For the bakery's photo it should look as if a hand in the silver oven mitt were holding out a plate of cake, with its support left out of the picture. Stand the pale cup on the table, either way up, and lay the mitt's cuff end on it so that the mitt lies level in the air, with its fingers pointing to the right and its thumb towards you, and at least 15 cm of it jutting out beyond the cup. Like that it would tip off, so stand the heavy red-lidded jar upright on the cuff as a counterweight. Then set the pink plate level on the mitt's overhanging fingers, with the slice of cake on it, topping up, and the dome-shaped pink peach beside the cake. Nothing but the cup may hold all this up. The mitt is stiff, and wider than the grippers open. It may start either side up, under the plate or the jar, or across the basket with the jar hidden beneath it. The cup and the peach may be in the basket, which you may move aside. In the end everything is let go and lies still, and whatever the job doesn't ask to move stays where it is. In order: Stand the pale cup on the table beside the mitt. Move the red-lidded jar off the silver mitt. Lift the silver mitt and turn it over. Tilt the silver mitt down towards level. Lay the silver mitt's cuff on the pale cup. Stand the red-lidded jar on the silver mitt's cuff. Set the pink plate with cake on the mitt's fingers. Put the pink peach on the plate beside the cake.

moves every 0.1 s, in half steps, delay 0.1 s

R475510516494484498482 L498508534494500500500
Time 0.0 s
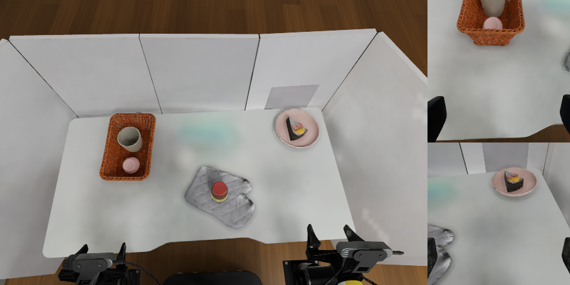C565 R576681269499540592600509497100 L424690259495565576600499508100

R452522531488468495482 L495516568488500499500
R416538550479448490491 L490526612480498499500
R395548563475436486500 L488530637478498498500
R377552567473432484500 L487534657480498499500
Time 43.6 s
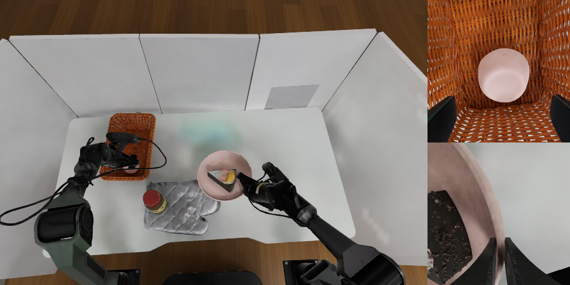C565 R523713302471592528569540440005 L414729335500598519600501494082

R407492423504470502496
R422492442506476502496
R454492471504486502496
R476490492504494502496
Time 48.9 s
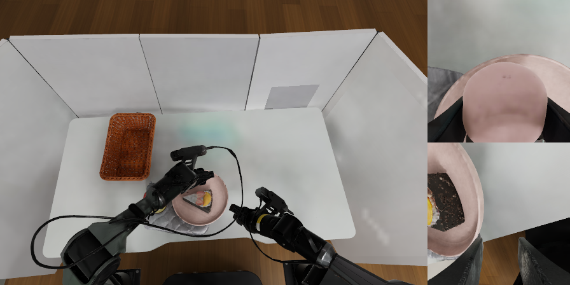C565 R518705279459587529576550457027 L484711311500597522597494524058

L506498494502490504500
L492496501502494504500
L490496503
L490496503
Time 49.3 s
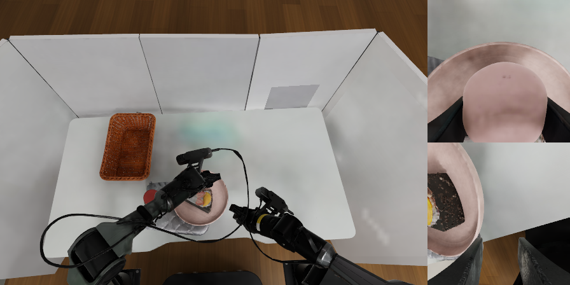C565 R518705279459587529576550457027 L486711310500597523596494527058

L490496503
L492496503
L496496504
L498498502
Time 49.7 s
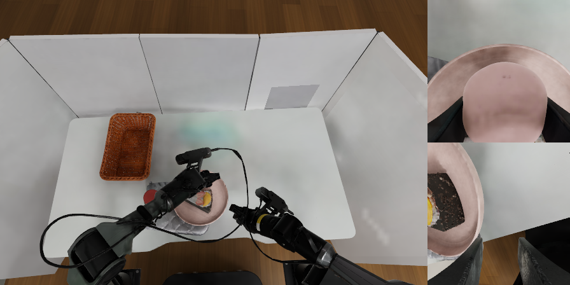C565 R518705279459587529576550457027 L485711311498597523596495528058

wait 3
L500518504
L500536506
L499552508
L497560510
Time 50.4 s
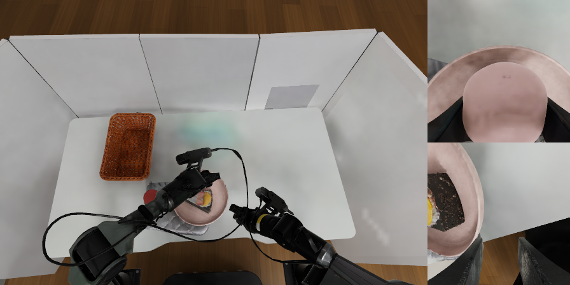C565 R518705279459587529576550457027 L485713311498597523596495528058

L497552508
L498542506
L498526504
L498514504
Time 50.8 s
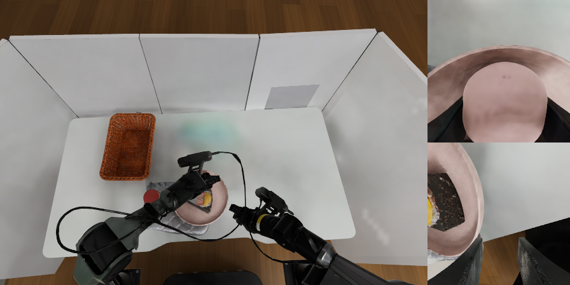C565 R518705279459587529576550457027 L485720311498597523596496528058

L498508502
L498506502
L498506502500500498522
L496506502500500498522
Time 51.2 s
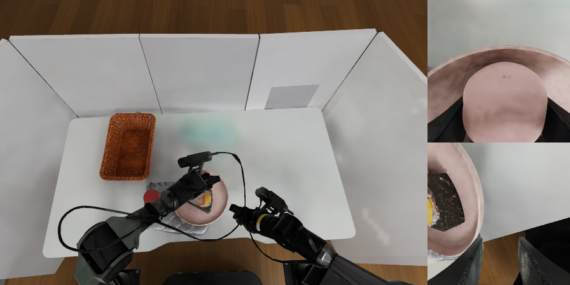C565 R518705279459587529576550457027 L485721312498597523596495528063

L496478494500500500513
L497450484
L496408472
L501376464
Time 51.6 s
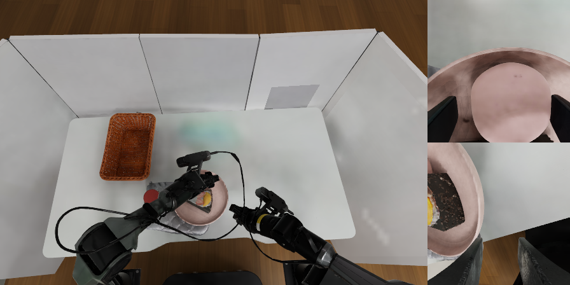C565 R518705279459587529576550457027 L484716311497597524595496529080

L505380462
L505400464
L502440474
L503468482
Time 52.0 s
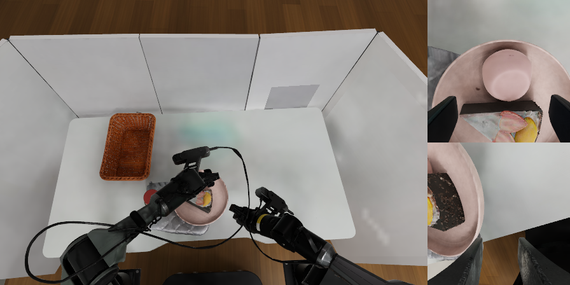C565 R518705279459587529576550457027 L484702308497597524595496530080

L505484488
L507488490
L507488490
L507488490
L507488492
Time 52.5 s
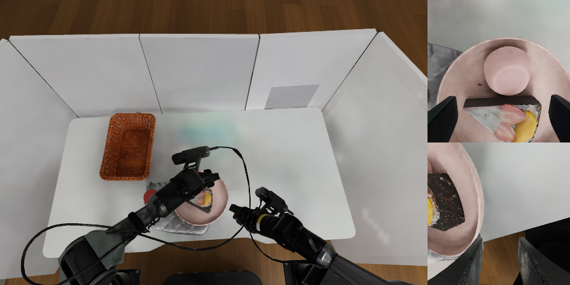C565 R518705279459587529576550457027 L484700307497597524595496529080

L504492496
L502496498
hold
hold
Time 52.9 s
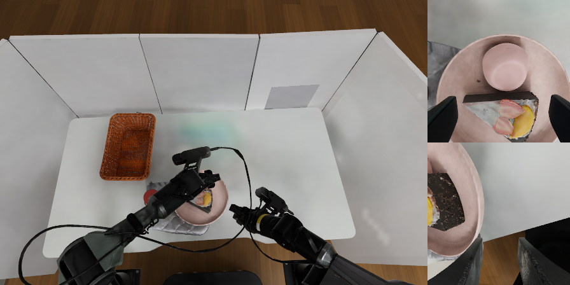C565 R518705279459587529576550457027 L484699306498597523596495529080

hold
hold
hold
hold
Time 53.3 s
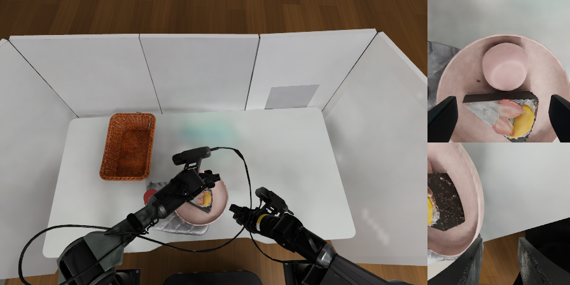C565 R518705279459587529576550457027 L484699306498597523596495529080

hold
hold
hold
hold
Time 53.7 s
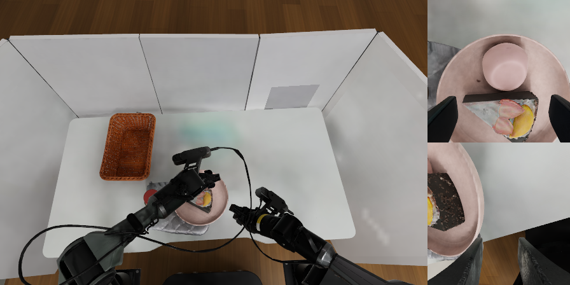C565 R518705279459587529576550457027 L484699306498597524596495529080

hold
hold
hold
hold
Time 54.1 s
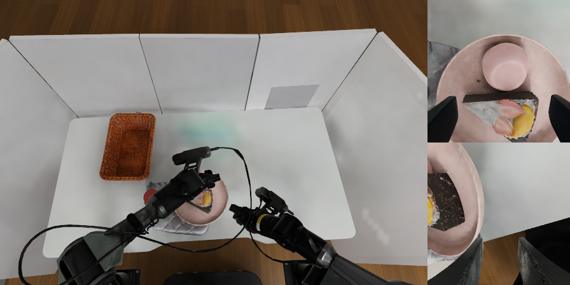C565 R518705279459587529576550457027 L484699306498597524596495529080

done
